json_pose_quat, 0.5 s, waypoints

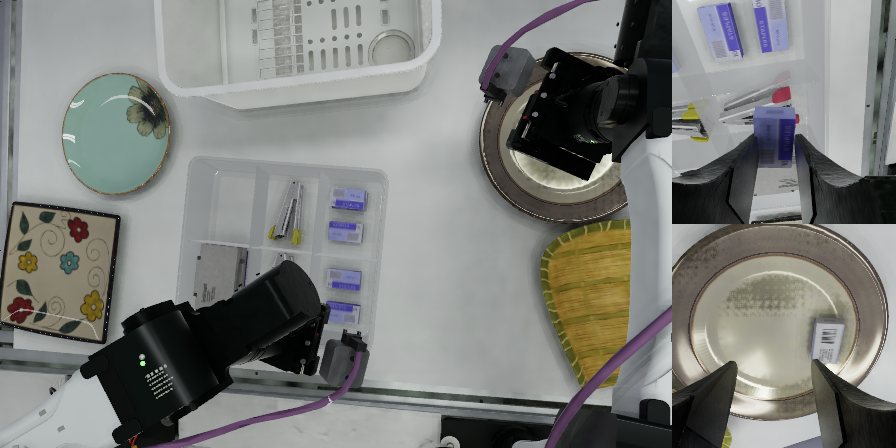R 426 -348 88, 20 29 -94, 92 -39 8, 59. L 191 -8 114, -9 -22 -97, -97 23 4, 28. Camera 298 -197 707, 2 20 -98, 1 -98 -20
{"right": {"position": [0.426, -0.348, 0.088], "rotation": [0.065, -0.816, -0.550, -0.168], "gripper": 0.059}, "left": {"position": [0.191, -0.008, 0.114], "rotation": [0.105, 0.617, -0.778, 0.057], "gripper": 0.028}}

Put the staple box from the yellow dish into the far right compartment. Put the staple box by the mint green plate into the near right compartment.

{"right": {"position": [0.473, -0.386, 0.079], "rotation": [0.051, -0.821, -0.533, -0.197], "gripper": 0.061}, "left": {"position": [0.176, -0.062, 0.101], "rotation": [0.097, 0.678, -0.724, 0.078], "gripper": 0.017}}
